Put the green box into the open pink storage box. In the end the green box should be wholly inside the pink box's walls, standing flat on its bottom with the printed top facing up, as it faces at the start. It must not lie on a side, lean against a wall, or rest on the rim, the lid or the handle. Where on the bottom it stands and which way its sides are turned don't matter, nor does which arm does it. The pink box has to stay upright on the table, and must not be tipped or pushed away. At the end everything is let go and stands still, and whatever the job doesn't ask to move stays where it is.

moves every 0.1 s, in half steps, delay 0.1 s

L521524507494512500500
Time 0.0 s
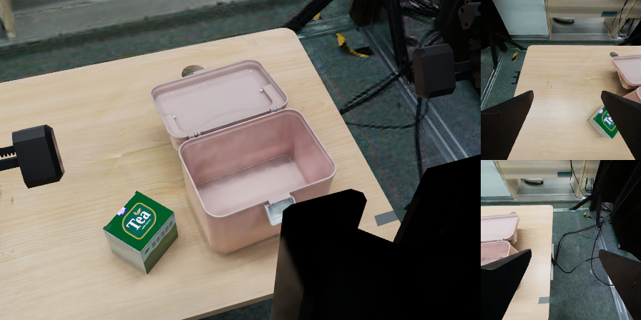C552 R572631396481565574597500525087 L422630355480564574596499527086

L543548511485526500500
L566574519476540501500
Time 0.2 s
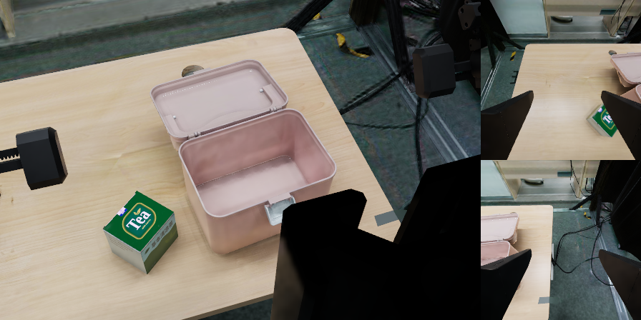C552 R572631396481565574597500525087 L425632356484566573597499523086

L578586521472548499500
L584596522470552500500
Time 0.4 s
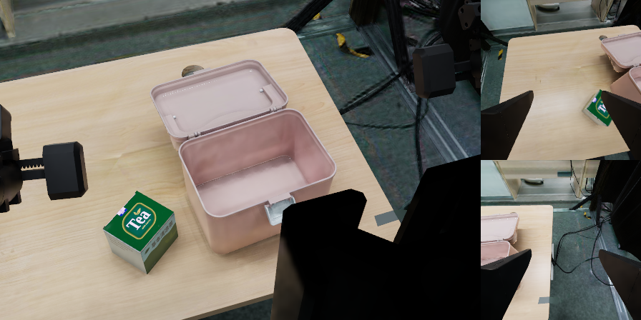C552 R572631396481565574597500525087 L432640358494572569600500508086

L587596521471554503500
L584594522472552506500
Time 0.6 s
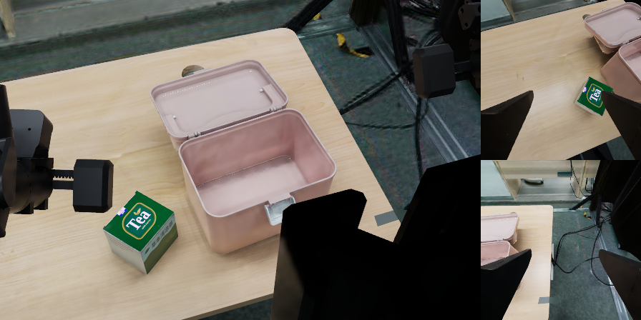C552 R572631396481565574597500525087 L440650360506579561599500489086

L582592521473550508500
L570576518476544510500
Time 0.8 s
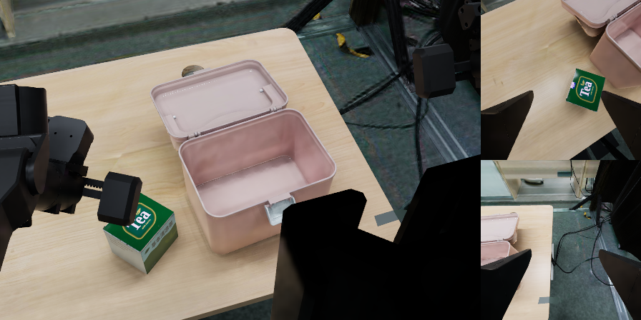C552 R572631396481565574597500525087 L449660362515585551596500472086

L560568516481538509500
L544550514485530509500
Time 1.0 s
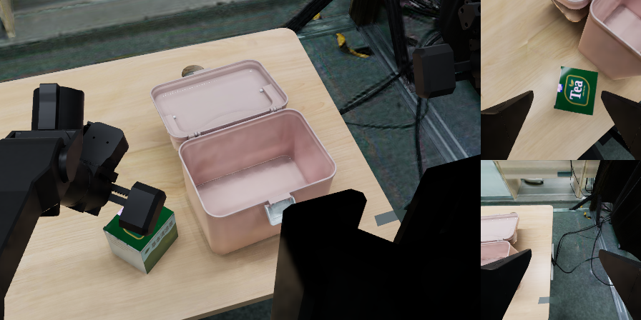C552 R572631396481565574597500525087 L457669364519590539589500455086

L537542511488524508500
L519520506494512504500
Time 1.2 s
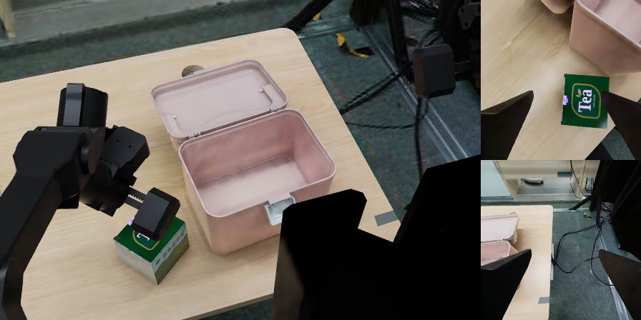C552 R572631396481565574597500525087 L460673365521592534586500448086

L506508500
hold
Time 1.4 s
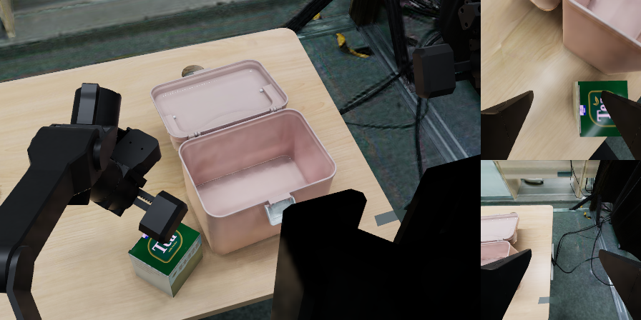C552 R572631396481565574597500525087 L462675365521593532584500445086

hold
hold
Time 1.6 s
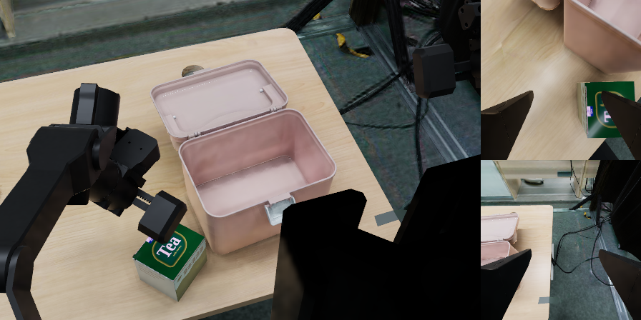C552 R572631396481565574597500525087 L462675365521593532584500445086

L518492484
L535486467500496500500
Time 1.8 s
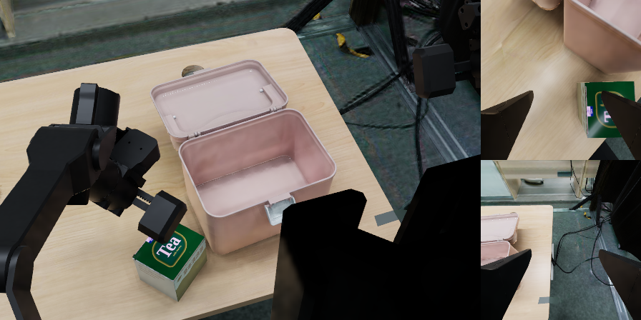C552 R572631396481565574597500525087 L462674365521593532584500445086

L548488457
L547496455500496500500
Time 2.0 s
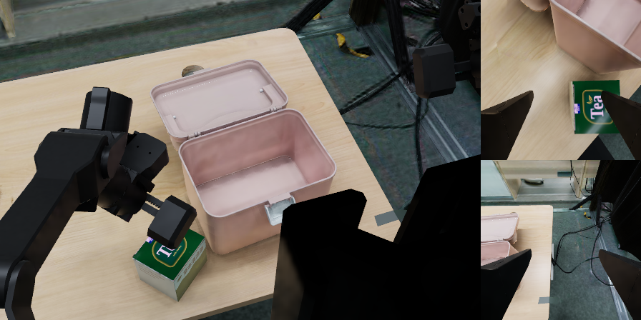C552 R572631396481565574597500525087 L467673361520592532584500446086

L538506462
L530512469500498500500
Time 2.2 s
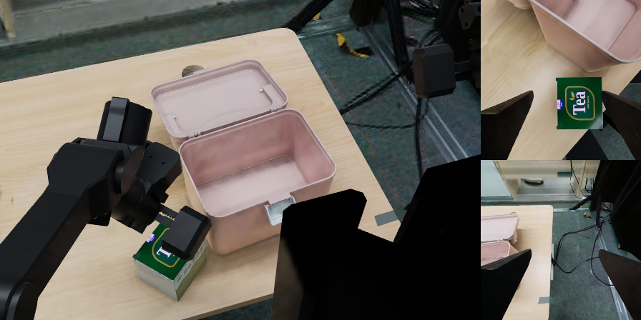C552 R572631396481565574597500525087 L471673356520593532585500447086

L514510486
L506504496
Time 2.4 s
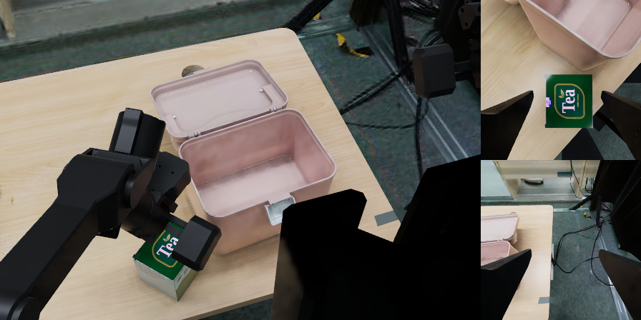C552 R572631396481565574597500525087 L474674354520593532585500448086

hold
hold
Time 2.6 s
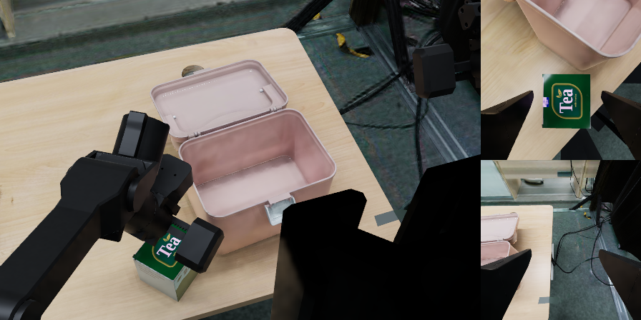C552 R572631396481565574597500525087 L474674354520593532586500448086

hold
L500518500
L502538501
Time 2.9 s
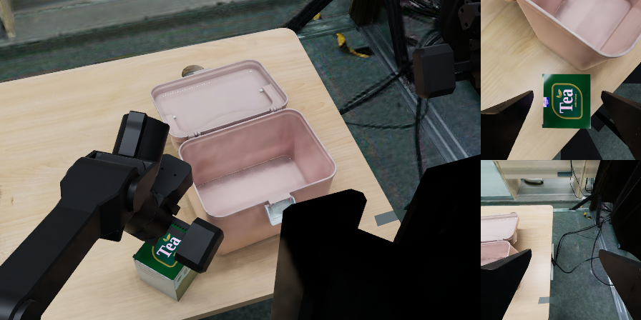C552 R572631396481565574597500525087 L474674354520592533586500448086

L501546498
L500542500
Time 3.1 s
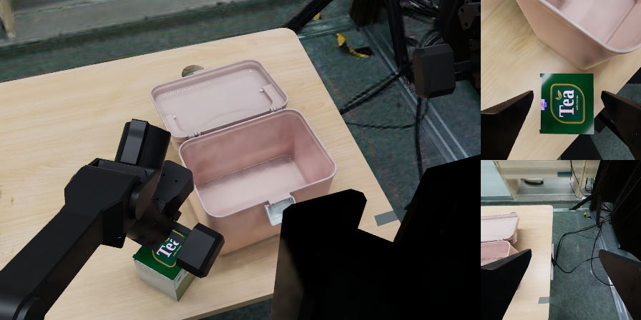C552 R572631396481565574597500525087 L474680354520592533585500448086

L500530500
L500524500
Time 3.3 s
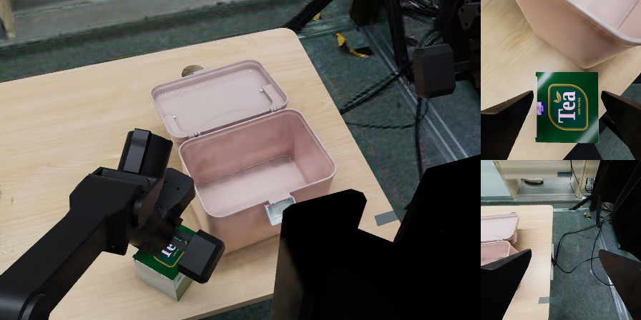C552 R572631396481565574597500525087 L474682354520592533585500448086

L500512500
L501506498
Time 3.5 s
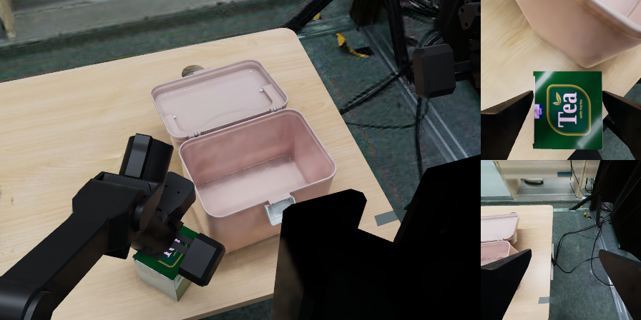C552 R572631396481565574597500525087 L474684354520592533585500448086

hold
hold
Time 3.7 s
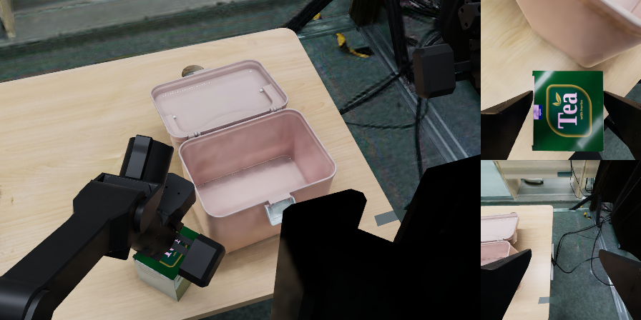C552 R572631396481565574597500525087 L474684354520592533585500448086

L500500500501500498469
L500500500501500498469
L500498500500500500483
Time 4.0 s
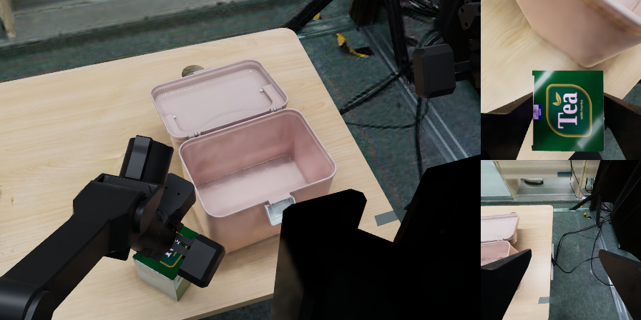C552 R572631396481565574597500525087 L474685354520592533586500448068

L500498500498500499493
L498478499500500500493
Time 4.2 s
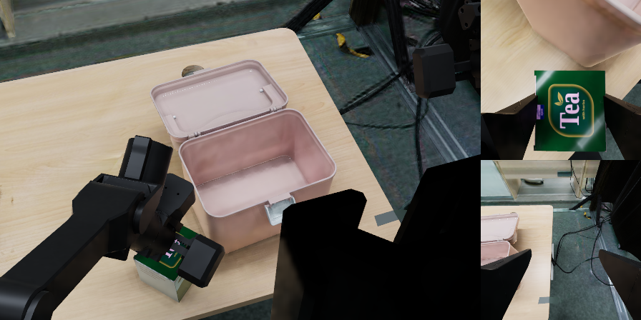C552 R572631396481565574597500525087 L474684354520592532586500448063

L497458497501500498493
L492432484501496498490
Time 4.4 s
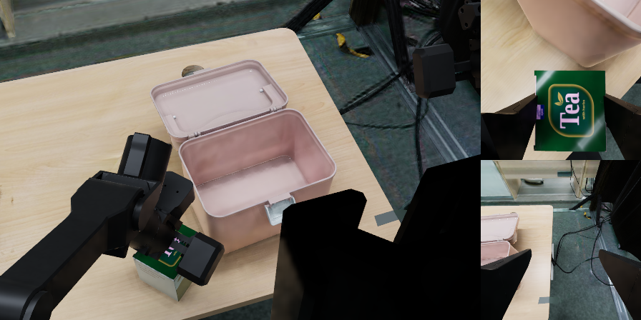C552 R572631396481565574597500525087 L474682353520593532586500448063

L484418472500492500490
L484402470500486500490
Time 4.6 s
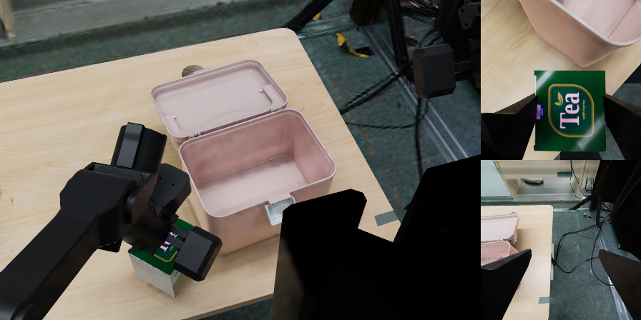C552 R572631396481565574597500525087 L473675351520592533586499449063

L488392471500482500490
L504388491501478498490
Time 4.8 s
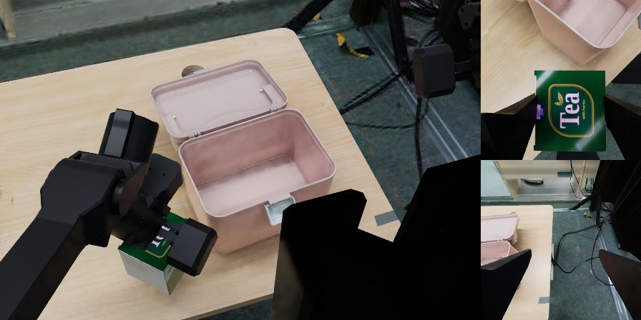C552 R572631396481565574597500525087 L471665349518592534589499454063

L519390506499476497490
L545416538501470498490
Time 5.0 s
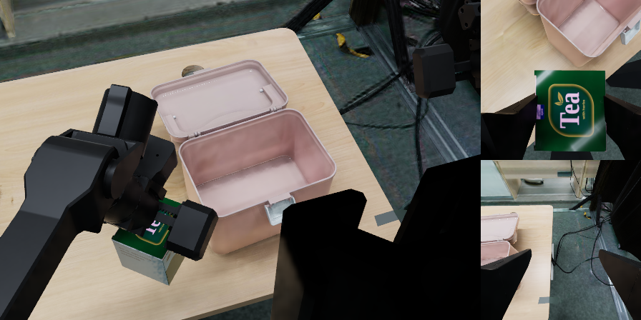C552 R572631396481565574597500525087 L472654348516592535592499461063

L563440561503468499490
L574468576505468498490
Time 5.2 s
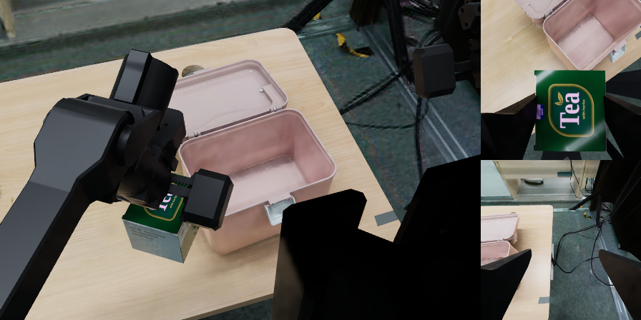C552 R572631396481565574597500525087 L477646352513592537596499471063

L575482579510470498490
L577494582514472497490
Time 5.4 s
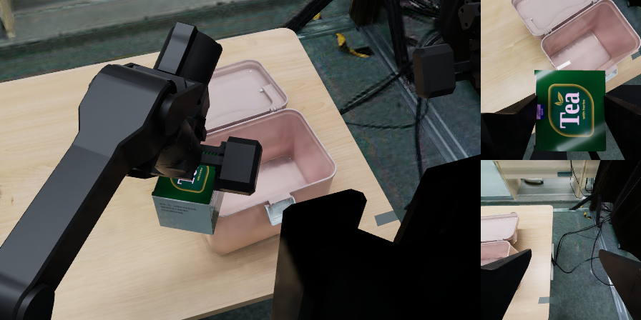C552 R572631396481565574597500525087 L485643360509591540598498481063

L575498581517474496490
L567498573521478496490
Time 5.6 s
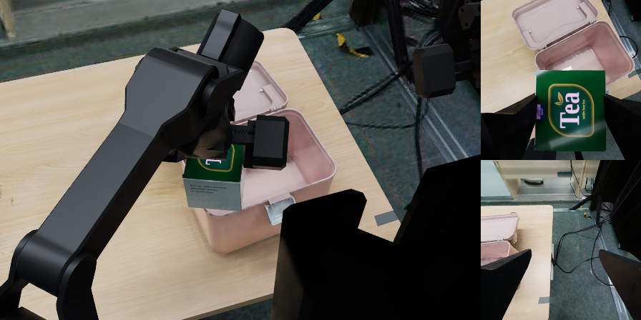C552 R572631396481565574597500525087 L493644368506589545600498491063

L560500564522480498490
L549500553522482500490
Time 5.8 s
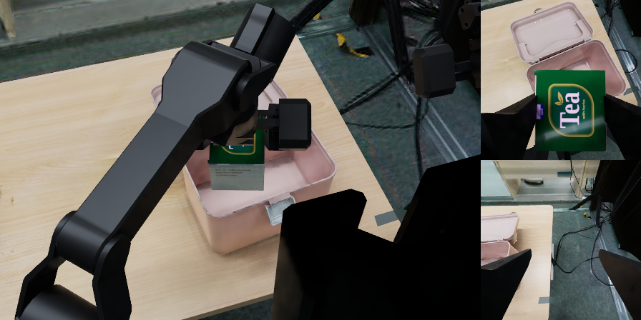C552 R572631396481565574597500525087 L499644376503586551600498498063

L542498544520486500490
L522498524512492498490
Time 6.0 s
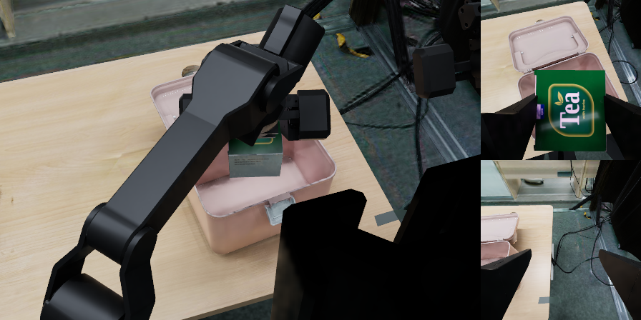C552 R572631396481565574597500525087 L504644381499582557600499503063

L508498508
hold
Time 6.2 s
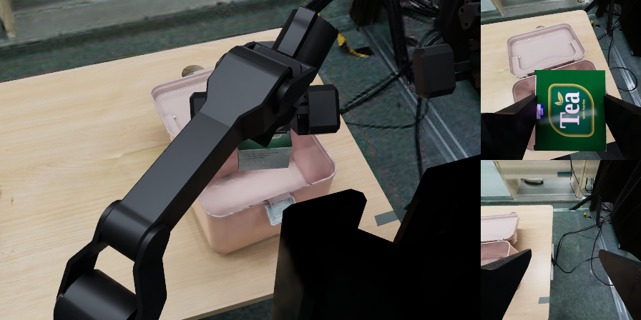C552 R572631396481565574597500525087 L506644383498580560600498506063

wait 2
L500526504493500501490
L500552511488500504490
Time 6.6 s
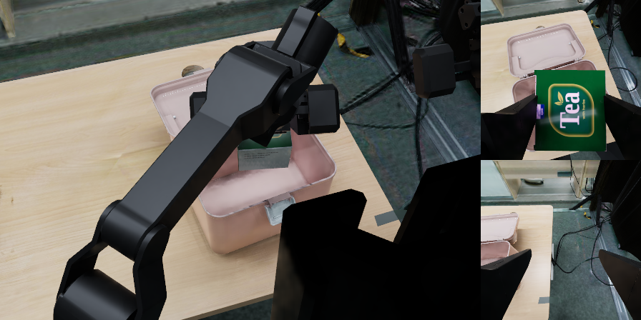C552 R572631396481565574597500525087 L506645383498580560600498506063

L501578513484500502490
L501590513481500499490
